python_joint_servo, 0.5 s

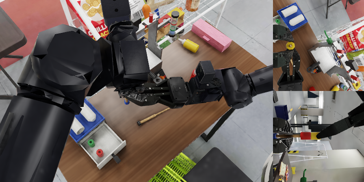R joints -28 -26 73 -80 -34 -35 2, 429 127 200, 51 83 20, 85 -52 0, 7. L joints -82 57 -71 -115 146 61 66, 434 136 280, 36 -22 -91, -53 -85 -1, 20. Camera 178 310 774, 38 -31 -87, -65 -76 -1
right.servo_j([-0.480, -0.456, 1.271, -1.397, -0.589, -0.608, 0.032])
right.gripper.move(0.007)
left.servo_j([-1.434, 0.991, -1.242, -2.007, 2.540, 1.065, 1.159])
left.gripper.move(0.020)

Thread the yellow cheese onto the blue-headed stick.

right.servo_j([-0.480, -0.455, 1.271, -1.393, -0.588, -0.613, 0.035])
right.gripper.move(0.000)
left.servo_j([-1.421, 1.002, -1.232, -2.022, 2.524, 1.059, 1.146])
left.gripper.move(0.046)
